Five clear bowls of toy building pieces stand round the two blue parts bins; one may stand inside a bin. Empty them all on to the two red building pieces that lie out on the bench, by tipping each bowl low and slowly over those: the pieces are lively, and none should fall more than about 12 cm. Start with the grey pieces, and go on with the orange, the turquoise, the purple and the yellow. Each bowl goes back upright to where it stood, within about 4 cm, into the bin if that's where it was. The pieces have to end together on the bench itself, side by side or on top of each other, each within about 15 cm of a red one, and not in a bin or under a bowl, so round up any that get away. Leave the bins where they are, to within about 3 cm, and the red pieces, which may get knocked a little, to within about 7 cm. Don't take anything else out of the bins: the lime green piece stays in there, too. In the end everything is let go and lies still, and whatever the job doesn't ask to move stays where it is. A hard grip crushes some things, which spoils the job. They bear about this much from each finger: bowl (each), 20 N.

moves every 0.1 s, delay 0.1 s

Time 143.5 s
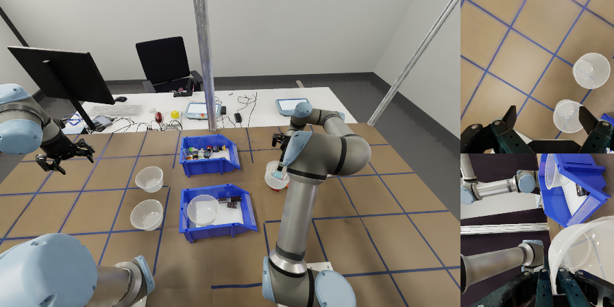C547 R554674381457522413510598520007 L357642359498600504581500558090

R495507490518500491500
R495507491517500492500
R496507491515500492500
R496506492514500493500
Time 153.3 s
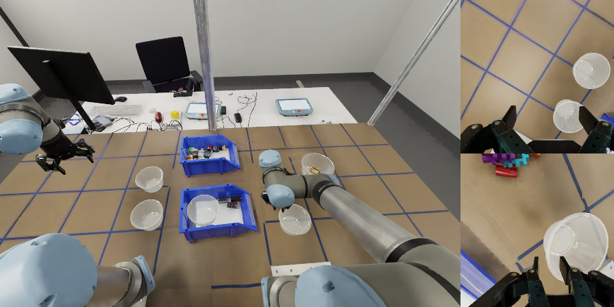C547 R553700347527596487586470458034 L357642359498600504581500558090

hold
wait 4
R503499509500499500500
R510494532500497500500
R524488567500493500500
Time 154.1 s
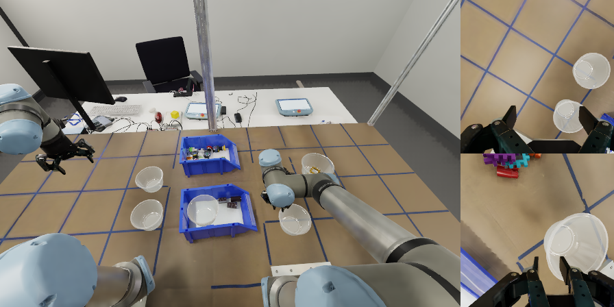C547 R553699347526596487586471458034 L357642359498600504581500558090

R541483604500490500500
R538486592500491500500
R554487613500489499500
R570491627500487498500
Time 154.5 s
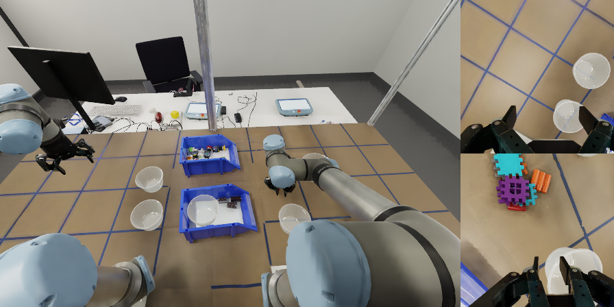C547 R560695367527596489588471464034 L357642359498600504581500558090

R560494604500489498500
R574498613499488498500
R581503609499488497500
R567504585499491498500
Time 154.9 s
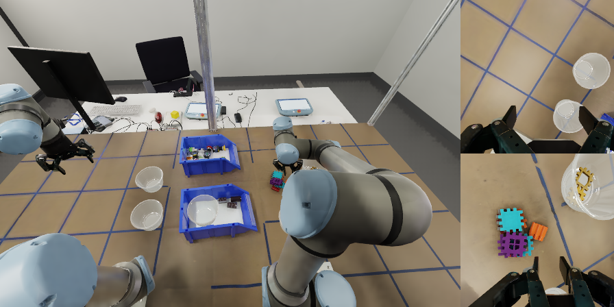C547 R574693394529595492591470472034 L357642359498600504581500558090

R567507577499491498500
R554508558499493498500
R539507540499495499500
R525505525499497499500
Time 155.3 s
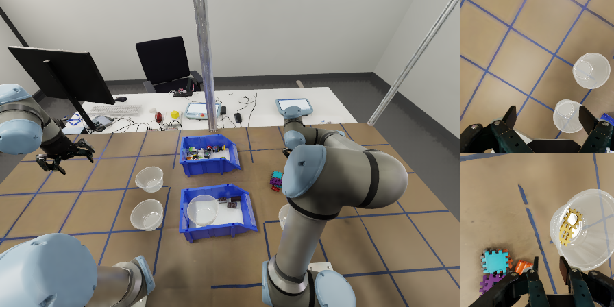C547 R590694414531595494593468480034 L357642359498600504581500558090

R515503513
R508502506
R505502503
R503502501
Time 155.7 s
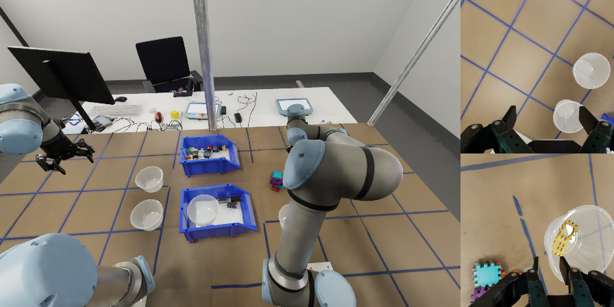C547 R594695418532595494593468482034 L357642359498600504581500558090

R502502500
hold
hold
hold
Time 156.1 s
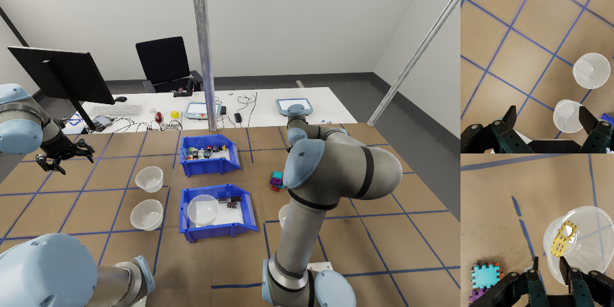C547 R595696419532595493593467482034 L357642359498600504581500558090

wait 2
R501505499
R504511499
R506516499
R508520499
R508522499
R508523498
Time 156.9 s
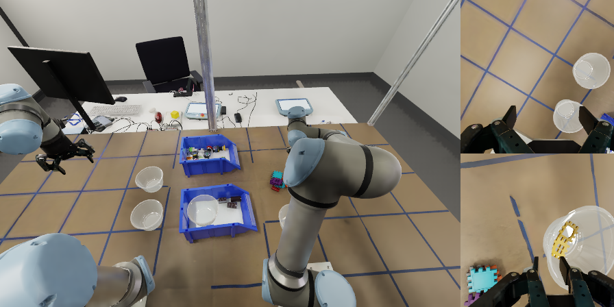C547 R596699418532595494593467482034 L357642359498600504581500558090

R508523498
R508523498
R507521498
R507522498
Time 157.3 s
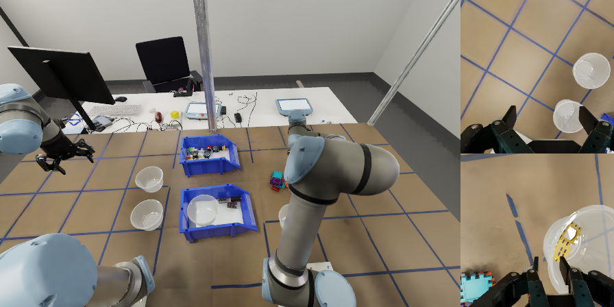C547 R598704418532595494593467482034 L357642359498600504581500558090

R507522498
R507523498
R507523498
R507521498
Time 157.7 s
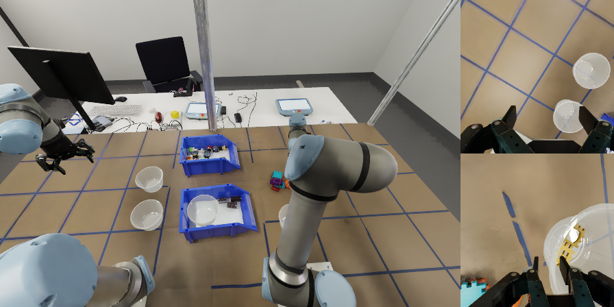C547 R600709418532595494593467482034 L357642359498600504581500558090

R506520498
R506518499
R505514499500500500474
R503511499500500500474
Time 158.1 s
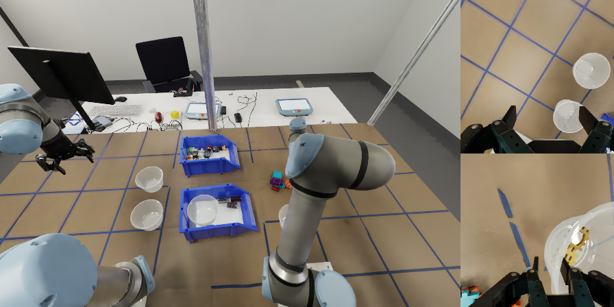C547 R602714417532594494593467482034 L357642359498600504581500558090

R502508499500500500474
R502507499
R501501499500500500490
R501496500
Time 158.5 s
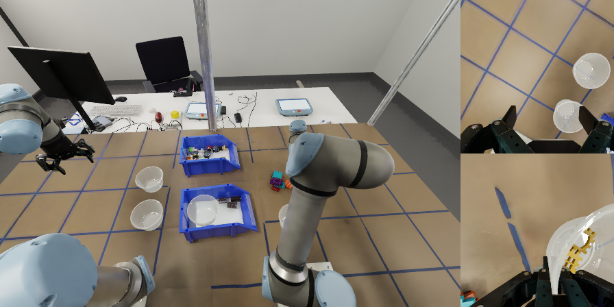C547 R602716417532594494593467482008 L357642359498600504581500558090

R500489500
R500483500
R500477501
R500475501
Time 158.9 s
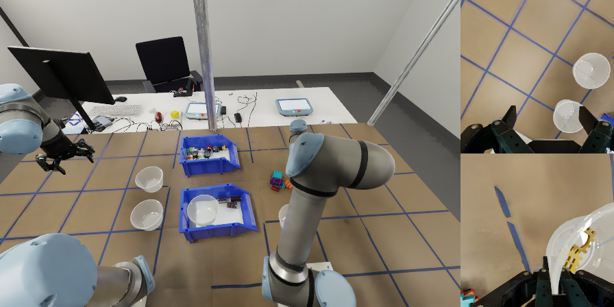C547 R602715417532594493593467482008 L357642359498600504581500558090

R500474501
R500473501
R500473501
R500476501
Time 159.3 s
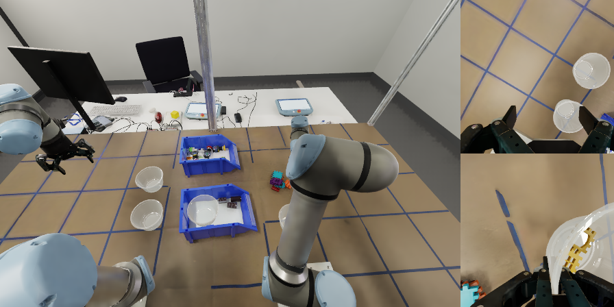C547 R602709417532594493593467482008 L357642359498600504581500558090

R500481501
R500487501
R500492501
R500495501
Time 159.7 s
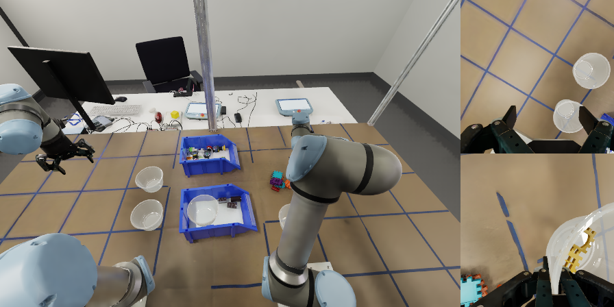C547 R602705417532594493593467482008 L357642359498600504581500558090

R500496501
R500497501
hold
hold
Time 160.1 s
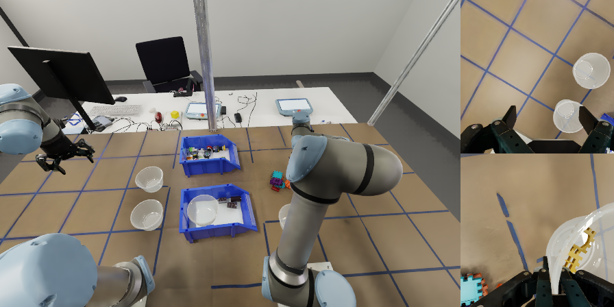C547 R602704417532594493593467482008 L357642359498600504581500558090

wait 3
R495499498499498502500
R480494493497493507500
R458486485494486514500
R432476474491477521500
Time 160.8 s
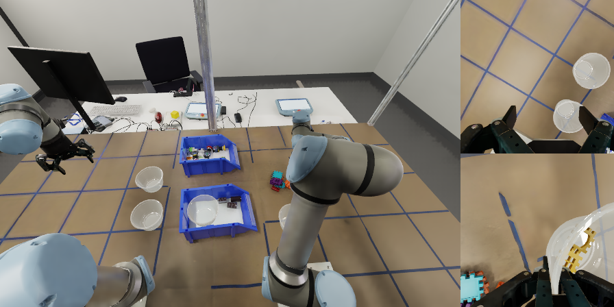C547 R601703417530595493594469484008 L357642359498600504581500558090

R407465461489470529500
R387453448489464535500
R407461455491471529500
R400453447492469532500
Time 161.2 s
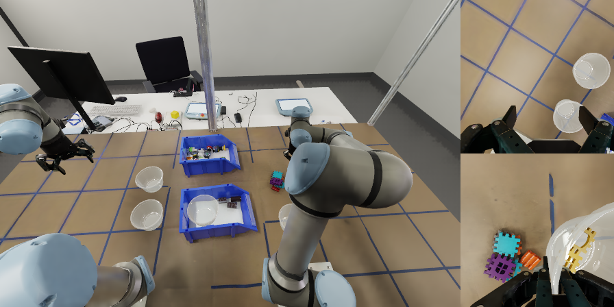C547 R581695409511599490599489507008 L357642359498600504581500558090

R396447441494468534500
R417457452495475527500
R414451447497474529500
R417450446498476529500
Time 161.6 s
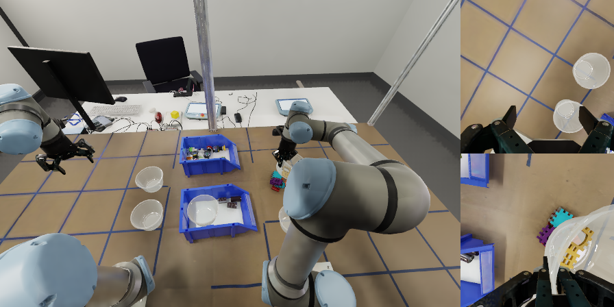C547 R558684397489598484593516532008 L357642359498600504581500558090

R422451447499478527500
R437459456499483523500
R457471469500488515500
R474483481500493509500
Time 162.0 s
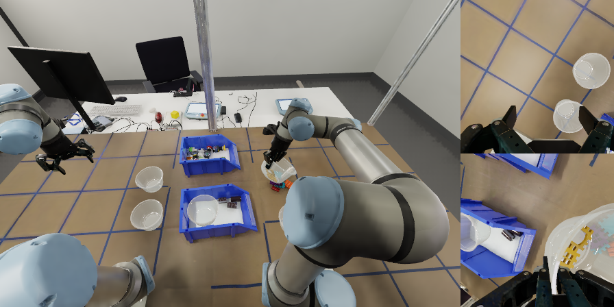C547 R540672385471593479580536547008 L357642359498600504581500558090

R486492489500496505500
R493497494
R497499496
R498500498
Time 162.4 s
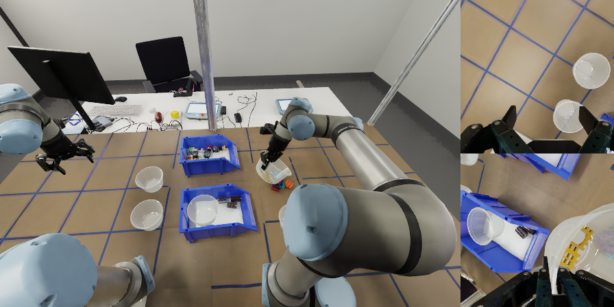C547 R536669381466592478576540551008 L357642359498600504581500558090

hold
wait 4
R502500501497501503500
R503499502495501507500
R505498503491501514500
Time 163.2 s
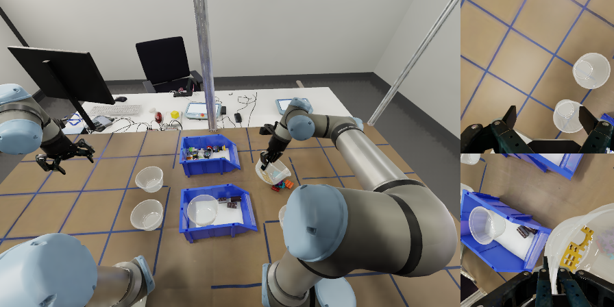C547 R535669381465591477575542551008 L357642359498600504581500558090

R507496506488500519500
R509497507485500523500
R511498508483500525500
R513500509483500527500
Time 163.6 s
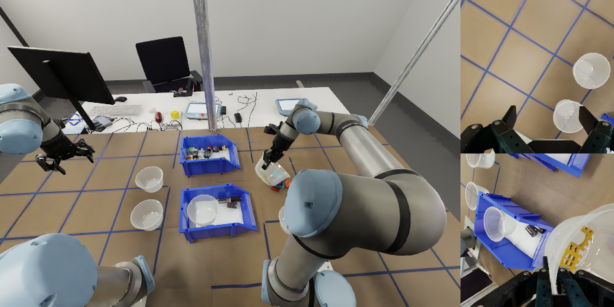C547 R537669381453583468569556546008 L357642359498600504581500558090

R514502510482501527500
R515504511483501528500
R516505511483501527500
R516502512484501526500
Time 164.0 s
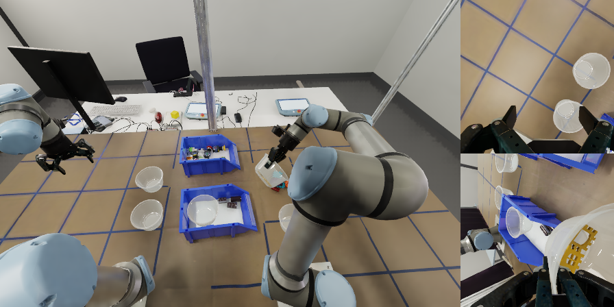C547 R539669383437564457554576536008 L357642359498600504581500558090

R516499511484501525500
R515497511485500523500
R514497510487500521500
R513498510488500519500
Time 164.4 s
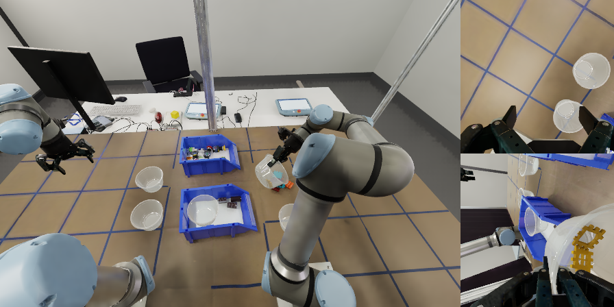C547 R543670386425543450536590524008 L357642359498600504581500558090

R512500509489500517500
R512501509490501516500
R511502508490501515500
R511503508491501515500
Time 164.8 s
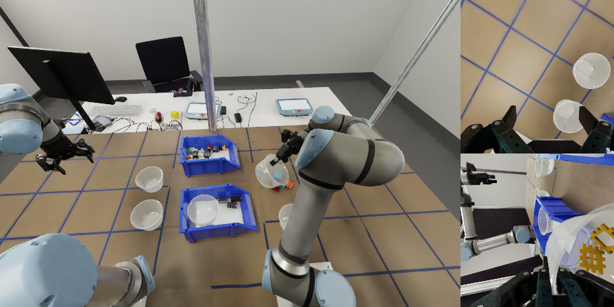C547 R546670388420527446522596515008 L357642359498600504581500558090

R511504508491500515500
R511504508491500515500
R512503508491500514500
R512502508491500514500
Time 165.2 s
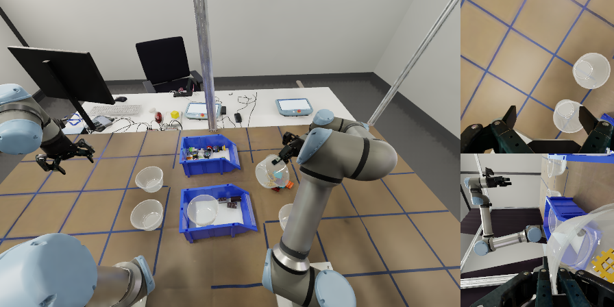C547 R548670389418512445510599507008 L357642359498600504581500558090

R512501507490500514500
R513498508490500515500
R513495508489500516500
R513493508490500516500
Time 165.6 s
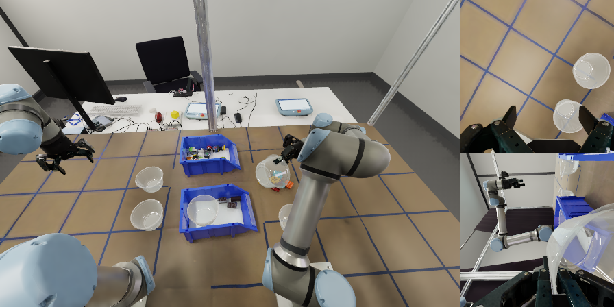C547 R550670391417498444498600499008 L357642359498600504581500558090

R513491508490500516500
R510488506492500512500
R507484505495500508500
R503482502499500502500
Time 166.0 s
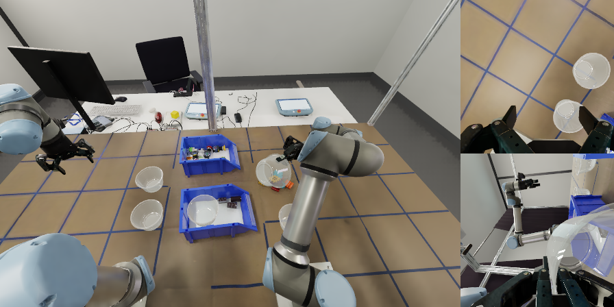C547 R553668393418483445486599490008 L357642359498600504581500558090

R499480499502500497500
R498482498504500495500
R493484495508500488500
R489488493511501483500
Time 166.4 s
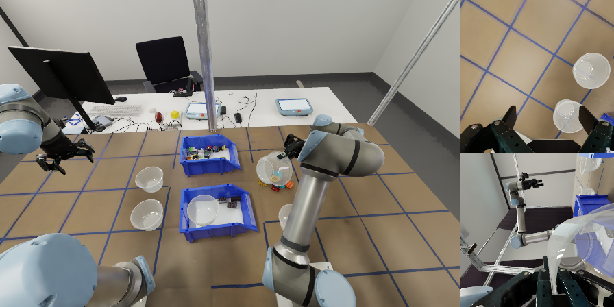C547 R553664393418483445486599490008 L357642359498600504581500558090

R486493490514501479500
R483496489516501476500
R482499488517500475500
R482502488518500474500
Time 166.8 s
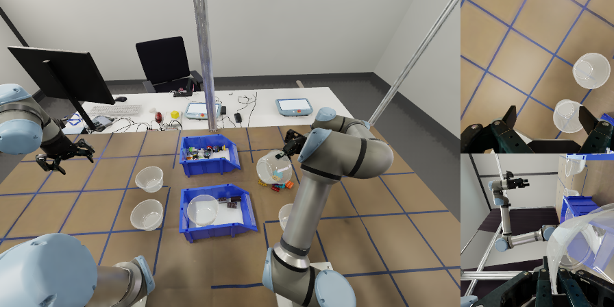C547 R550662390417502444502600501008 L357642359498600504581500558090

R482505489518500473500
R482508489518500473500
R487507492514500479500
R488508492513500481500
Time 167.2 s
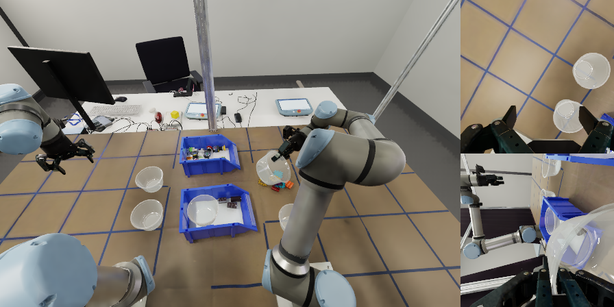C547 R545663388420528447523596516008 L357642359498600504581500558090

R489509493512500482500
R490509494511500483500
R490507493512500482500
R490504493512500482500
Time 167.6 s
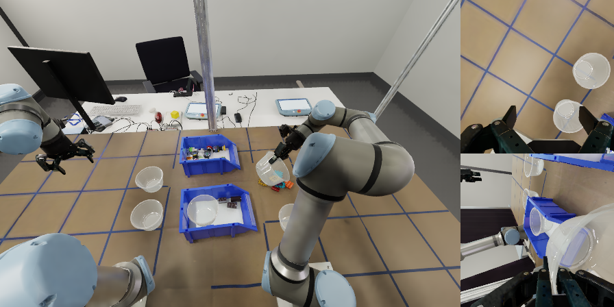C547 R543665386426545450538589525008 L357642359498600504581500558090

R491501494511500483500
R491500494512500483500
R492500495511500483500
R492500495511500483500
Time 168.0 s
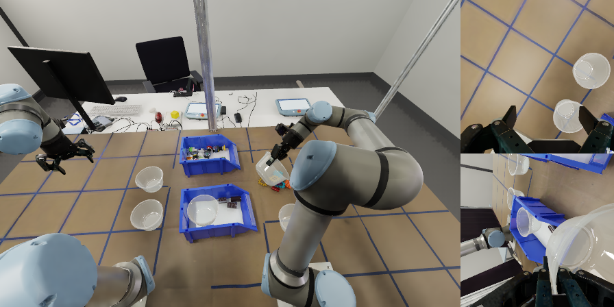C547 R540666384434560455550580534008 L357642359498600504581500558090

R494500496509500486500
R494501496509500487500
R495501496508500488500
R495502497508500488500
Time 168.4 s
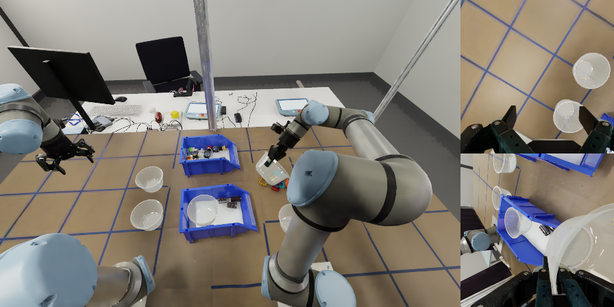C547 R538666383442571461559570540008 L357642359498600504581500558090

R496502497508500489500
R496502498507500490500
R497502498507500491500
R497502498506500491500
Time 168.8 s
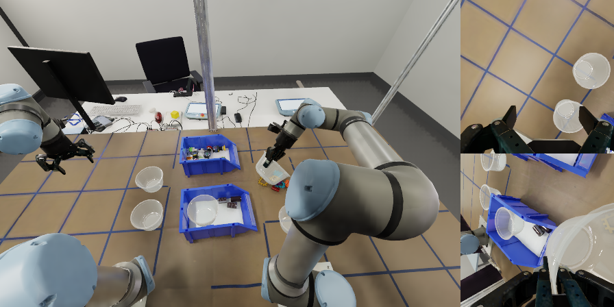C547 R537667382449579465565562544008 L357642359498600504581500558090

R498503498505500492500
R498503498505500492500
R498503499505500493500
R498502499505500493500
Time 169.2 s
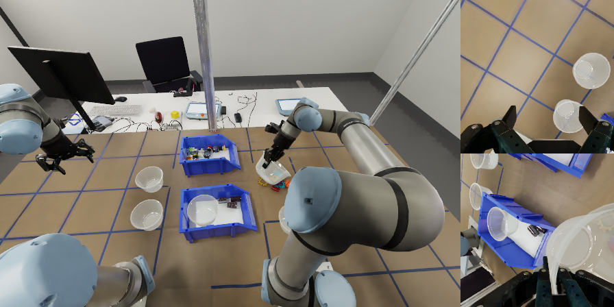C547 R537668382454583469569555547008 L357642359498600504581500558090

R498502499505500493500
R499502499504500494500
R499502499504501494500
R499502499504501494500
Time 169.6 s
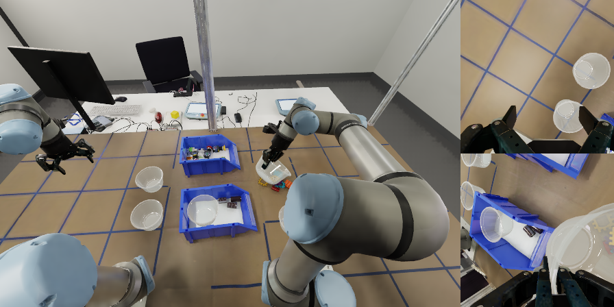C547 R536668381459587472572549549008 L357642359498600504581500558090

R499503499504500494500
R499503499504500494500
R499503499504500494500
R499502500503500496500
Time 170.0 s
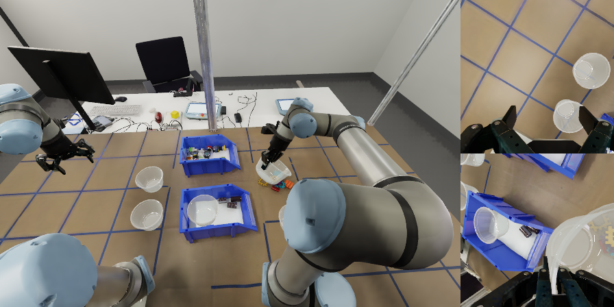C547 R536669381463590475575544550008 L357642359498600504581500558090

R500501500502500497500
hold
hold
hold
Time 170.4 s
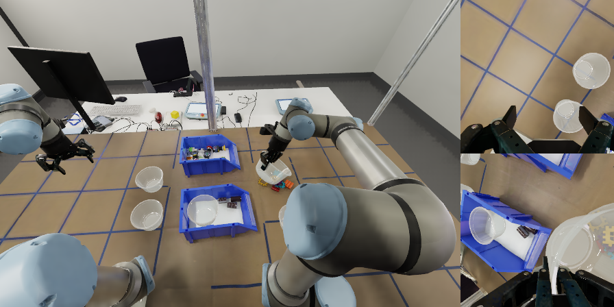C547 R535669381466591477576541551008 L357642359498600504581500558090

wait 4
R505503504500501498500
R518513513500505493500
R539528528500511486500
R564544544500518477500
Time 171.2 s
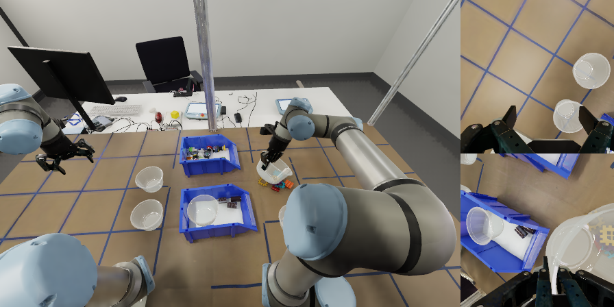C547 R537670382468592478577539550008 L357642359498600504581500558090

R589557559502526469500
R576547549502522474500
R590552555504527470500
R601554558506531467500
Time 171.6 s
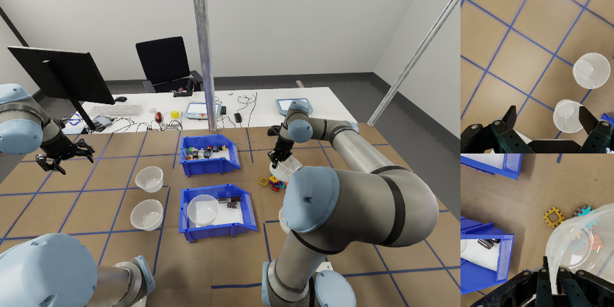C547 R554682393485597483591521536008 L357642359498600504581500558090

R583543546505525474500
R593545548507529471500
R597543546509531470500
R600541544510532469500
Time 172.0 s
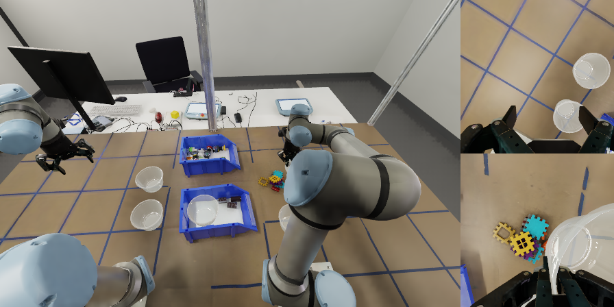C547 R575693406506599489599496514008 L357642359498600504581500558090

R593536538511530471500
R574527528509524477500
R549518518507517485500
R529510511504510491500
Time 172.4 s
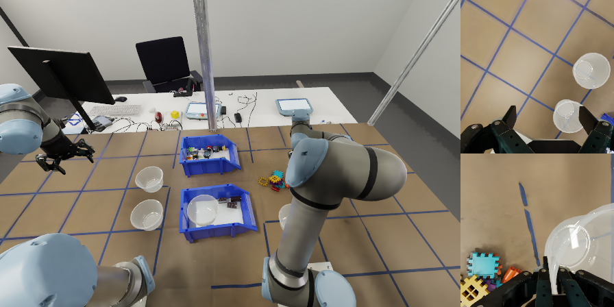C547 R597702415527596493596473489008 L357642359498600504581500558090

R515506506502505495500
R508503503501503498500
R504502502
R503501501
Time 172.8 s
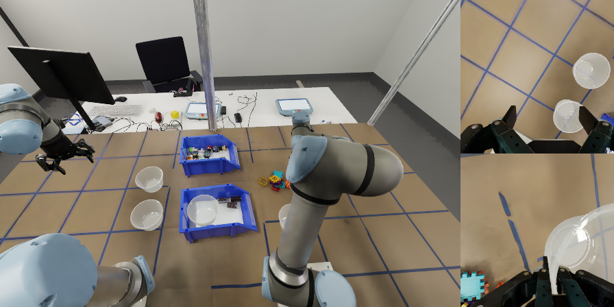C547 R602704417532595494593468482008 L357642359498600504581500558090

R502501501
hold
hold
hold
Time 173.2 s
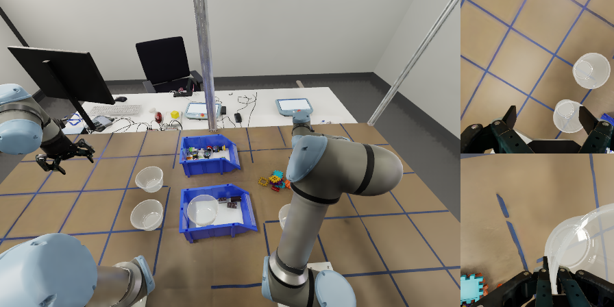C547 R602704417532595494593467481008 L357642359498600504581500558090

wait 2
R497506500
R496511500
R494517501
R493521500
R493519500
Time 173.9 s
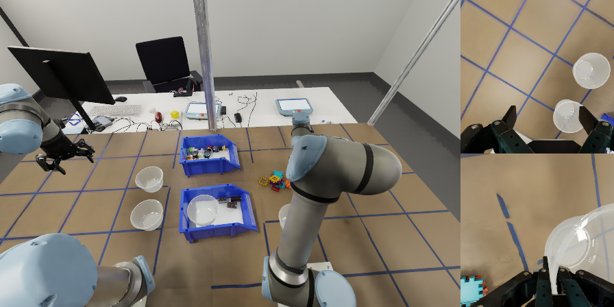C547 R602706418532595494593468481008 L357642359498600504581500558090

R496516499
R498514499
R499513499
R500513499
